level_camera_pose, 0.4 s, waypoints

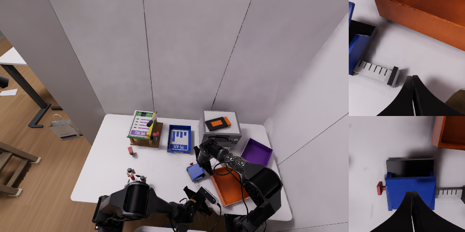R 157 871 345, -1 100 1, 42 1 -91, 0. L 160 922 210, 50 71 50, 71 0 -71, 0. Camera 972, 1 79 62, 100 -2 0
R539718336499600501542501409000 L540731302550571550571500429000

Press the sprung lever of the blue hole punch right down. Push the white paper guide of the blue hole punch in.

R540727336 L540735304550571550571500430000
